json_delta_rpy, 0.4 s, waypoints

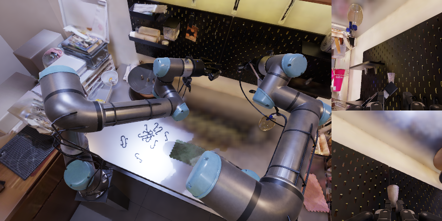R 503 -357 424, 72 20 -67, -27 96 0, 10. L 459 -243 441, 34 -89 -29, 93 36 0, 31. Camera -192 -24 1038, 56 3 -83, 6 -100 0

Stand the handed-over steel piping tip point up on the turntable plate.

{"right": {"position": {"x": -16.6, "y": 51.7, "z": -0.7}, "rotation": {"roll": 0.1, "pitch": 0.4, "yaw": 5.8}, "grip": 0.00}, "left": {"position": {"x": 0.2, "y": 0.1, "z": -0.2}, "rotation": {"roll": -0.1, "pitch": 0.0, "yaw": -0.1}, "grip": 0.34}}
